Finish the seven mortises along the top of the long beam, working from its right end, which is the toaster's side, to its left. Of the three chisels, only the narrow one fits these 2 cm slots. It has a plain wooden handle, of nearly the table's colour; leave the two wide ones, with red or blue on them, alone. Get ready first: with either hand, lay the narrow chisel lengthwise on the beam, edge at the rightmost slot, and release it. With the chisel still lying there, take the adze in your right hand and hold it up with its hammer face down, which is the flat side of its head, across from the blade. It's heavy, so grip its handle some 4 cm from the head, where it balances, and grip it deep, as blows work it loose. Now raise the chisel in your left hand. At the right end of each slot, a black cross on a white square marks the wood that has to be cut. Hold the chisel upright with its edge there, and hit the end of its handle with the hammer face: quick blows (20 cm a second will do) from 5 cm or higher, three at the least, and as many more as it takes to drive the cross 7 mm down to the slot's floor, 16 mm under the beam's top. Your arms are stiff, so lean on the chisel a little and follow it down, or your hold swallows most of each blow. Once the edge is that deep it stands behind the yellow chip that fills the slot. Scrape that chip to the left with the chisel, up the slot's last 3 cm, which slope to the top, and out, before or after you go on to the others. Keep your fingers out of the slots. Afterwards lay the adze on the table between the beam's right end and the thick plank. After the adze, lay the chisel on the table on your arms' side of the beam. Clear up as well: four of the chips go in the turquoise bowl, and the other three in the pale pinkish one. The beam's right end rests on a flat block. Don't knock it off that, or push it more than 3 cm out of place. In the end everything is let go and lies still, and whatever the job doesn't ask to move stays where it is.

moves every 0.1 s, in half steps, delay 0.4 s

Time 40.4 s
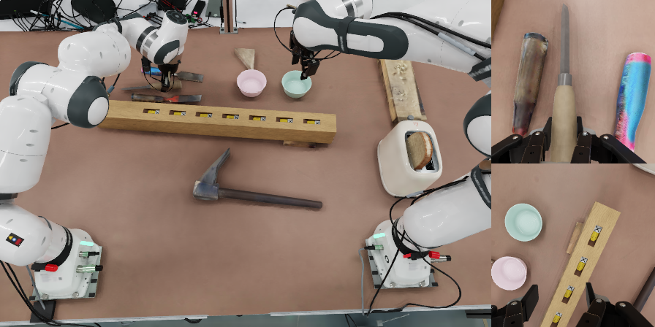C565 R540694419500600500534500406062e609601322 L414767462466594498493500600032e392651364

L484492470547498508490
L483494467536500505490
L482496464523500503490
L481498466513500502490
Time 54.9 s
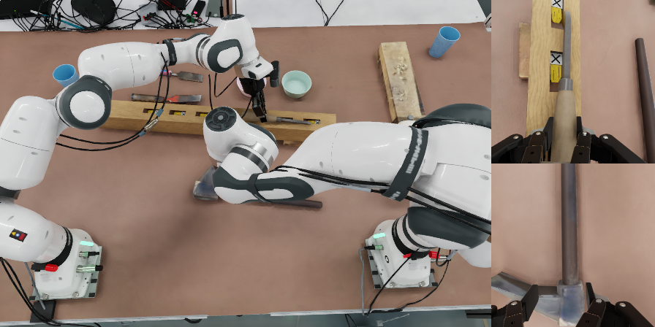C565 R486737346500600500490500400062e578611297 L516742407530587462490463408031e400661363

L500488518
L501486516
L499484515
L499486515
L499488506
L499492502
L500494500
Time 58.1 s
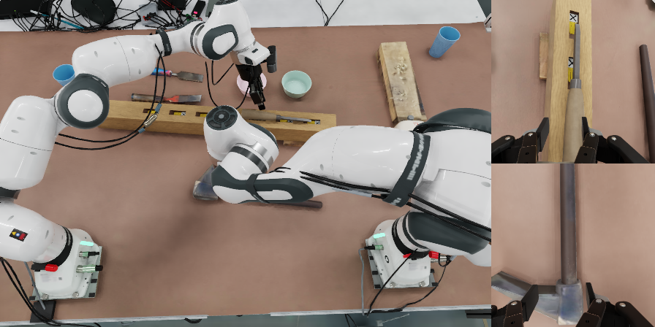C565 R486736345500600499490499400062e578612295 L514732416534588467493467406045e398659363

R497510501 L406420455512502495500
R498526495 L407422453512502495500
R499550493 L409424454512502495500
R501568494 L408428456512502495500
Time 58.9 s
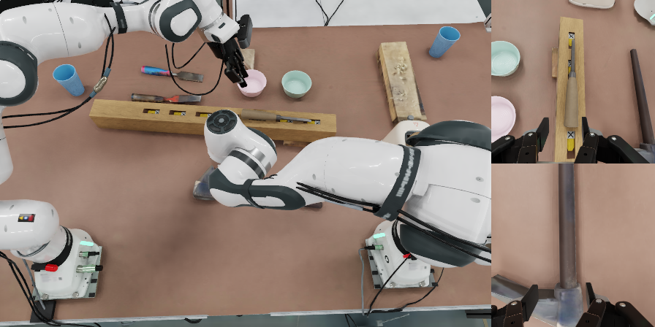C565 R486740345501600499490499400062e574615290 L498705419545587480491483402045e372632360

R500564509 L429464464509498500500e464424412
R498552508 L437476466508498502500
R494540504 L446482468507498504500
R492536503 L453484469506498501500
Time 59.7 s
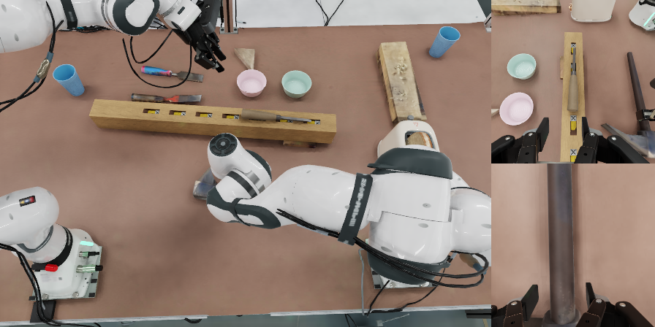C565 R487761344502600501490501401062e564625286 L481684417554584492491496401045e355615344

R492522503 L471502474501500503500
R492520503 L470502476
R495520502 L471504477503498504500
R495516502 L475508478
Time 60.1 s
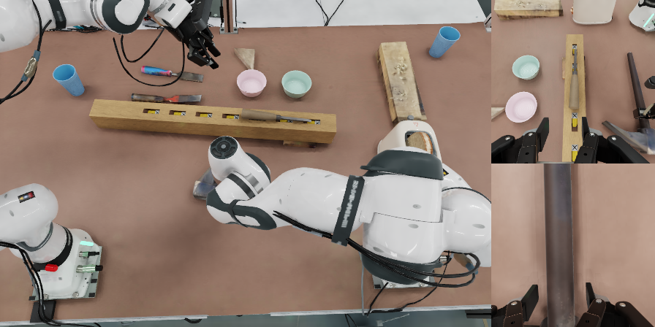C565 R487765344502600501490501401062e562627286 L478681417556583494491499400045e352612341

R495512502 L480514478499498506500
R493508501 L482520478499498506500
R493504501 L484520478499498506500
R495502502 L484520478497498505500
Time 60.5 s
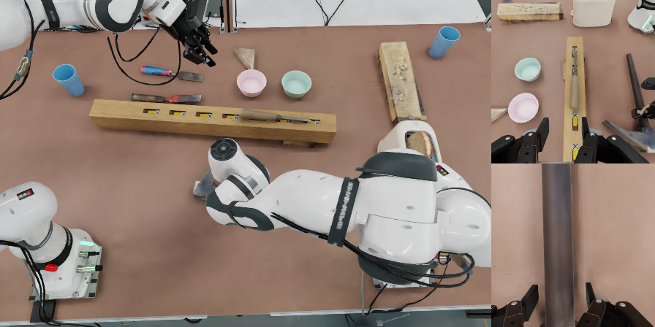C565 R487767344502600501490501401062e561628286 L476678416557582495491500400045e350611339

L483520480496498507500
L486516484499498506500
R500498496 L490508488501498507500
R501496494 L495502493
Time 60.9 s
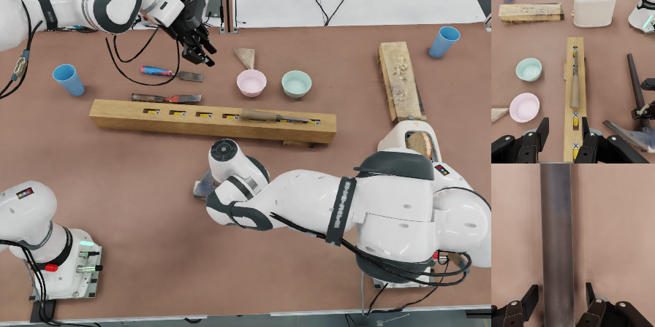C565 R486768344501600501489501401062e560629287 L475678416557582495491501400045e350611337

R501496494
R502496496
R502496496
R502496496
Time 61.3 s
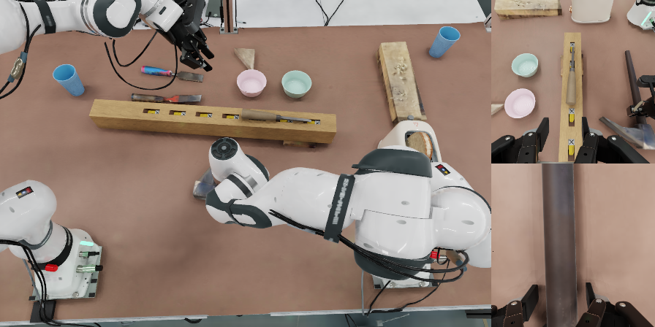C565 R486769344501600500489500401062e560629288 L474680414555583495491500400045e351609335

R502496496
R504496497
R504498497 L504498500
R505500498 L505498498
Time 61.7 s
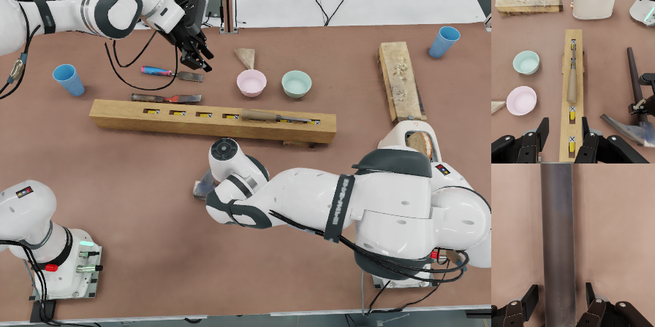C565 R486769344501600500489500401062e560629288 L473680414554584497492501400045e352607332

R505500498 L505498498
R505500498 L505498498
R505500498 L504498500
R505500498 L504498500
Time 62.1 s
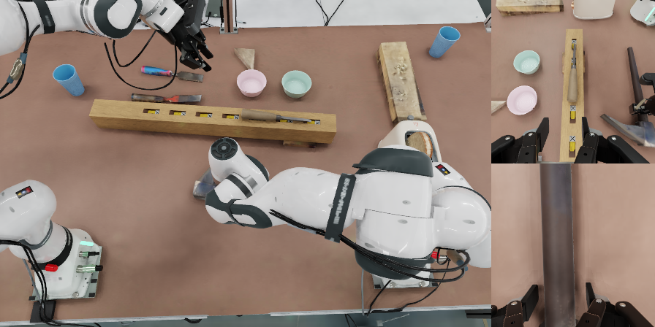C565 R485768344500600500489500401062e560629288 L473680414554584497492501400045e352608333

R504500500 L504496500
L504496500
L504496500
hold
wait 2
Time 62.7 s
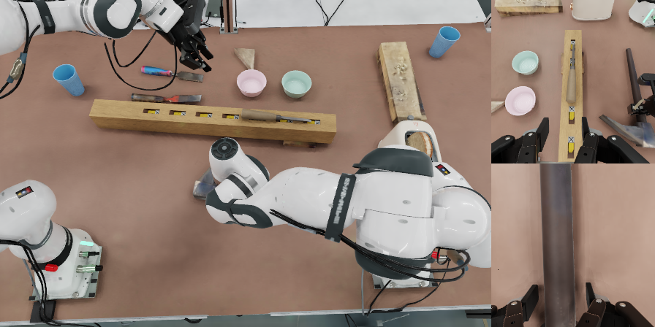C565 R486769344500600500489500401062e560629288 L473680414554584495492500400045e352608333

L496502503
L496502503
L496502503
R500500500500500500460 L496502503
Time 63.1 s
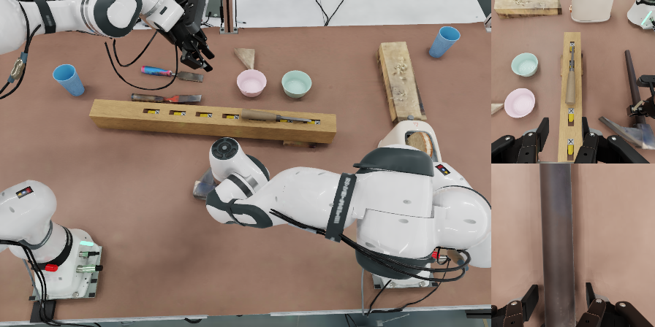C565 R486768344500600500489500401062e560628288 L474680413555583495492499400045e351608334

R502500501500500500460 L496502503
R502500501500500500460 L496502503
R500500500500500500460 L496502503
R499500497500500500466 L496502503
R499500497500500500466 L496502503
R499500497500500500466 L496502503
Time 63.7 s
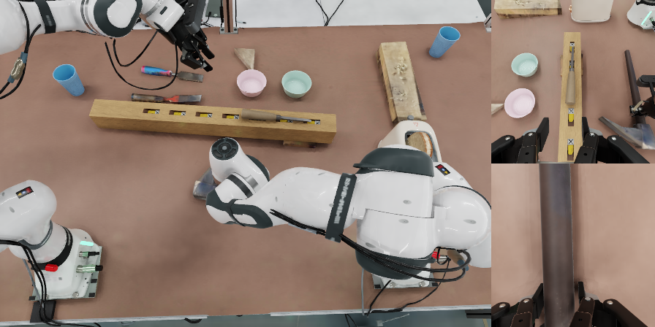C565 R486768344500600500489500401039e560628288 L474680413555583495492499400045e351608334

hold
hold
hold
hold
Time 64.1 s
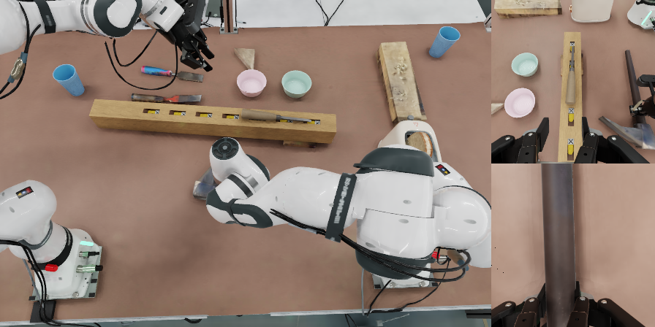C565 R486768344500600500489500401034e560628288 L474680413555583495492499400045e351608334

R499490497
R499482497
R499456497
R499430497
R498402499
R493374505
R489356517
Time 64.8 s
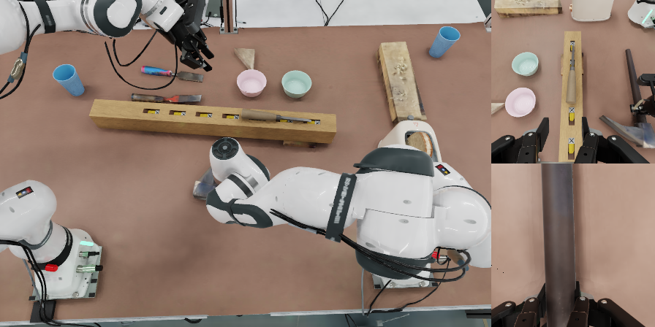C565 R486768344500600500489500401034e560628288 L474680414555584495491500400045e351608334

R490348524499500506490
R500352540499496506490
R508358551499492506490
R506388546500494504490
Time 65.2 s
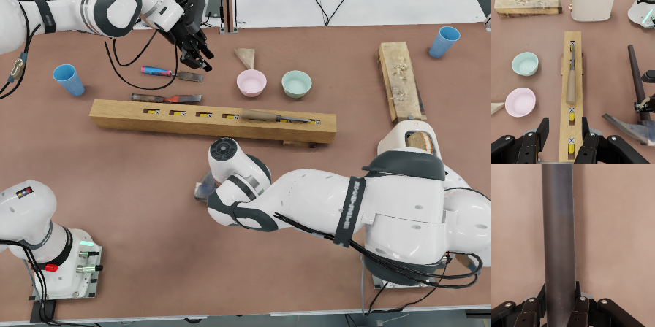C565 R488763342503600500491500400034e563625286 L474680414555584495491500400045e351608334

R510394552502492505490
R510394559502486505490
R502406553502486505490
R504396558501484507490
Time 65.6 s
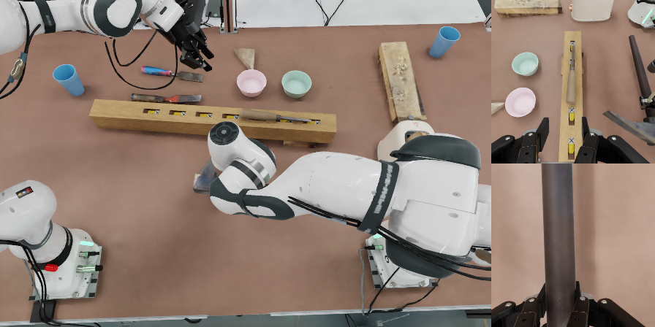C565 R490748345503600500493500400034e571618288 L474680414555584495491500400045e351608334

R506390564501482507490
R501398556503486508490
R505394561502484510490
R510390565502482510490
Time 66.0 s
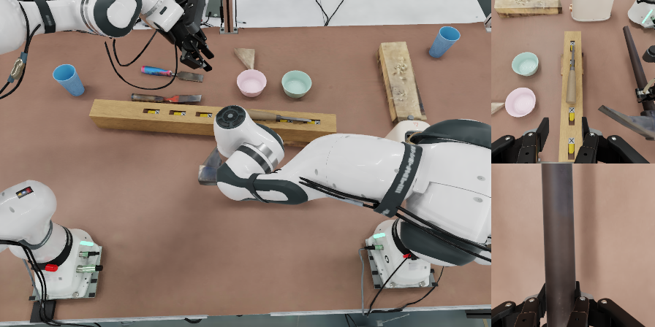C565 R494741350504600499498499400034e576613292 L474680414555584495491500400045e351608334

R504400558502484510490
R508396564500482509490
R511394571500480509490
R504402563503484508490
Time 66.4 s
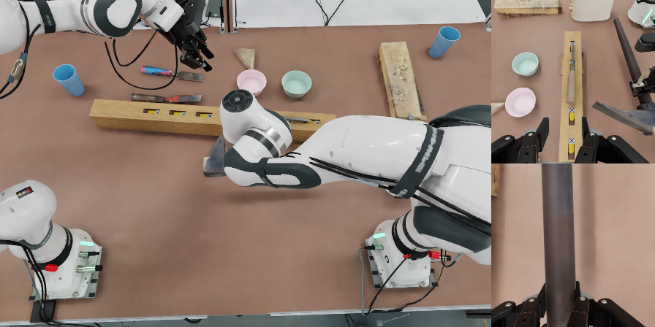C565 R498734356504600500506499400034e582609296 L474680414555584495491500400045e351608334

R508400569504482511490
R512396573504480511490
R505404565504482511490
R511402571502482510490
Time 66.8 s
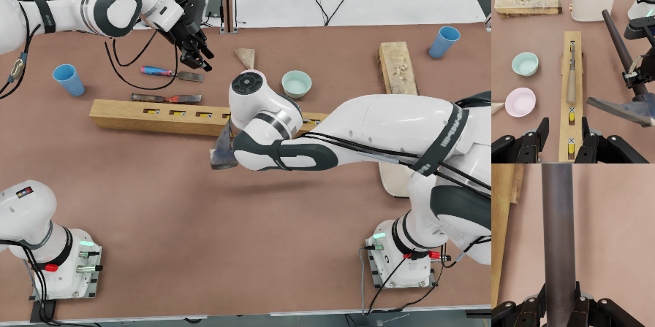C565 R504727362505600498514498401034e588605301 L474680414555584495491500400045e351608334

R517398578502480510490
R507406571504482511490
R512404578504482511490
R518402583505478512490
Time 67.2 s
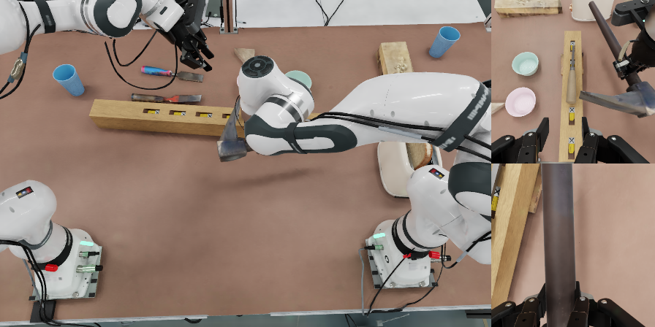C565 R510722369505600499523497403034e595603306 L474680414554584495491500400045e352608334

R509408576505482512490
R516406584504482513490
R525402593504480513490
R517408587507484513490
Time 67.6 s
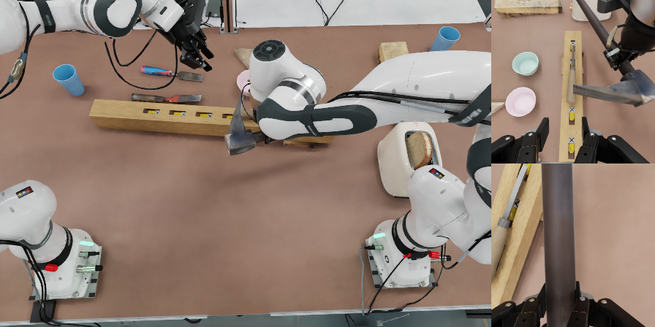C565 R516717374505600498533496406034e603601312 L473680414554584495492500400045e352608334

R525406593507482513490
R532404597508480511490
R523410588508482511490e558504527
R529408593508482511490
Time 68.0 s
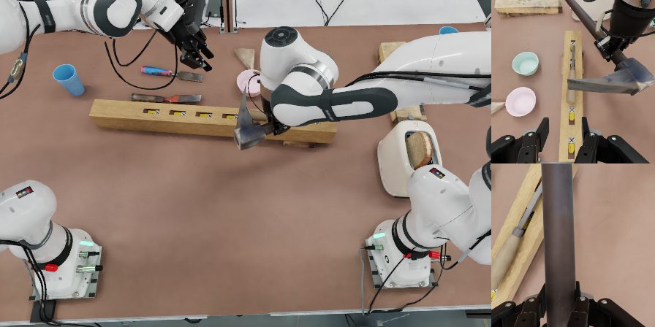C565 R522714380505600497543495410034e611600319 L473680414554584495492500400045e352608334

R535404599511480510490
R525406591512484508490
R531404594511482510490
R537400599512478511490
